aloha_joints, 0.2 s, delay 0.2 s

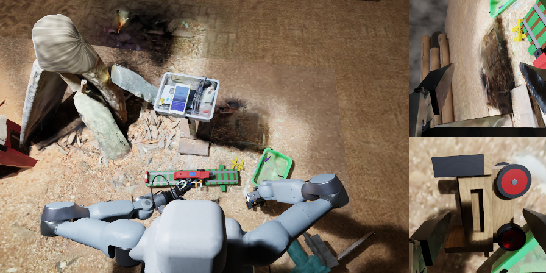R joints 18 35 -118 99 14 -22 -19, 261 -346 70, 1 -1 -100, 96 28 1, 79. L joints 29 -19 70 -121 38 12 -21, 301 38 305, 54 -77 -33, -33 17 -93, 69. Camera 25 -30 1568, 40 1 -92, 3 -100 0
[0.511, -0.334, 1.213, -2.104, 0.668, 0.212, -0.374, 0.68, 0.306, 0.606, -2.052, 1.727, 0.249, -0.381, -0.327, 0.77]

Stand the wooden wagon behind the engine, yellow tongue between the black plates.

[0.511, -0.334, 1.213, -2.104, 0.668, 0.212, -0.374, 0.69, 0.265, 0.634, -2.036, 1.687, 0.264, -0.369, -0.307, 0.78]
